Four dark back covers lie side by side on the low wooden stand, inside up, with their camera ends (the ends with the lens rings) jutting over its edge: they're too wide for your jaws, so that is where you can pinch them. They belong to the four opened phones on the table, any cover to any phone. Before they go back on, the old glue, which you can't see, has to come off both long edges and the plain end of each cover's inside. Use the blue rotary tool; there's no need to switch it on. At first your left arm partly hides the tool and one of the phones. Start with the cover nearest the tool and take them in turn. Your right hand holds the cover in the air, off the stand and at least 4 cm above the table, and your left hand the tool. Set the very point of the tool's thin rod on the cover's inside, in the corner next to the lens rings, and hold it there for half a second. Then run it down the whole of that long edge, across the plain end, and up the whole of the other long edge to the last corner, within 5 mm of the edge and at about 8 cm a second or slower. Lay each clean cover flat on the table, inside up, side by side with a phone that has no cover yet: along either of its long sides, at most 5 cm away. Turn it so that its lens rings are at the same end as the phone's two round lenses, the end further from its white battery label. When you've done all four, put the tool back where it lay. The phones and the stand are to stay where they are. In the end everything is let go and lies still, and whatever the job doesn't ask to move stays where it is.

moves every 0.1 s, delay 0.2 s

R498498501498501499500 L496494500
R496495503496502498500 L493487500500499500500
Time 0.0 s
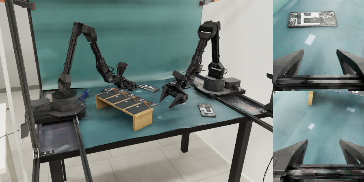C521 R540624524430544443431482570061 L499624587567543561569494428061

R491490506492505496500 L485474500500497500500
R486485509488507496500 L481463500501496499500
R485483509488507497500 L481465500501496499500
R483478508487507498500 L475471500501494500500
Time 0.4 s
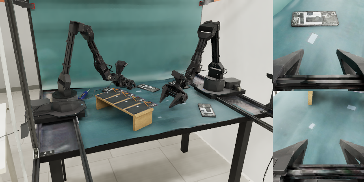C521 R539624525431544443433491574061 L495618586565544562571494430061

R482475507486507497500 L468476499501493500500
R482475507487506498500 L469479499501492500500
R482475508487506498494 L465487500500491500500
R482476507486506498494 L462493499500489501500
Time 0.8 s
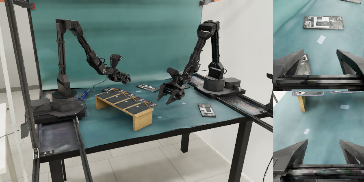C521 R535620528429541443439506579061 L485610586560543567576495436061

R482476507486506498500 L458496499500488501500
R480478509486506498500 L458497498500487501500
R479481510486506498500 L457498498500487500500
R478483511486506498500 L457499499500487500500
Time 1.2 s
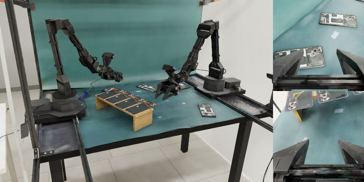C521 R531617531428537442446522581056 L471608585549545574584496446061

R478487511486506498500 L456499499500488501500
R478491510486506497500 L456499499500488502500
R478494511487506497500 L457500498500487501500
R478494512486505496494 L458504497499488501500
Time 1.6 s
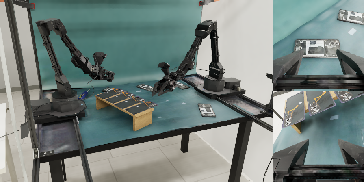C521 R525614535425532442454538580056 L456608585537545581591497459061

R477494512486505496494 L457507497499489501500
R478494513487505497500 L460508498499490502500
R478494513486505497500 L463513498499491501500
R477494513485505497500 L465517497499493501500
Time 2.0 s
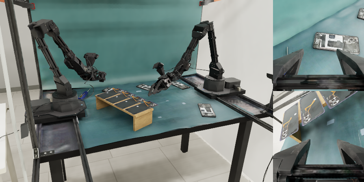C521 R518614539424527442463556574050 L439610584524546586597498474061

R478493512487504497500 L469518497499494502500
R477493513486504497500 L469519498499495502500
R476494514485505496500 L468521497499495502500
R480494512488504498500 L473518498499496502500
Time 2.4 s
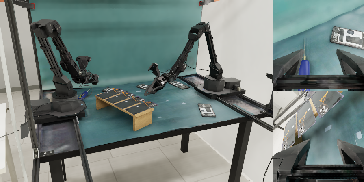C521 R513614542423523441470568567050 L429614583517546587598498482061

R478493514487504497494 L482514497499498501500
R475492515483504496494 L488512496499499501500
R471492518481505495495 L492509497
R470493520480505495500 L496505498
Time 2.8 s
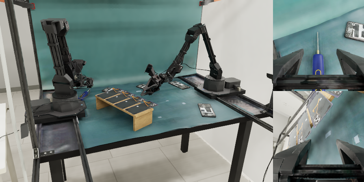C521 R506615547421518441481584552045 L420619583511546588599500487061

R470492519480504496500 L500504498
R471492519481504496500 L500503498
R472491518482504496500 L500503498
R474491517484503497500 L500503498
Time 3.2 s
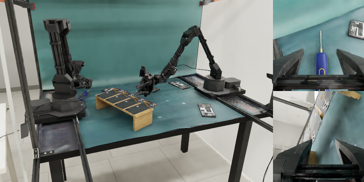C521 R498615552420512442491594533044 L420620583511546588599501487061

R479491514487502498500 L500503498
R482490512489501499495
R484490511491502500495
R486490510493502501500
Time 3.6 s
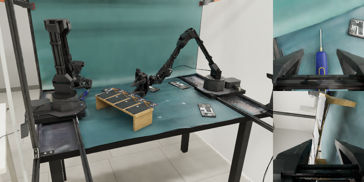C521 R491616556419508442499599514041 L420621583511547588599501487061

R487490509494501501500
R487489508494501501500
R490489507496501502500
R490489507496501502500
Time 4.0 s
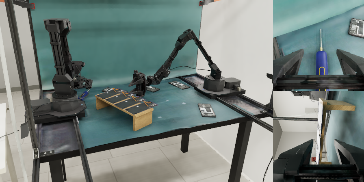C521 R489616558418506443502600506039 L420621583511547587599501488061

R490490507495501501500
R490490508496501501500
R492489506498501503500
R493489505499501503500
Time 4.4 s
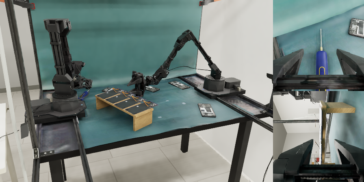C521 R487616559418504443504600502039 L420621583511547587599501488061

R495488504500501503500
R495488504500501503500
R495489504500501503500
R495490504500501503500
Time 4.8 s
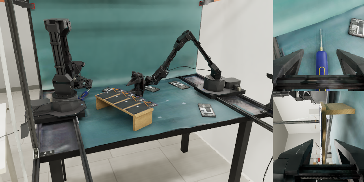C521 R487616559418504443504600501039 L420621583511547587599501488061

R497491503
R498493501
R499494501
R499494500
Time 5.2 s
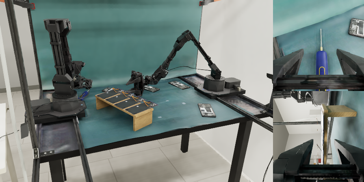C521 R486615560418503443503600501039 L420621583511547587599501488061

R500495500
R500496500
R500498499
hold
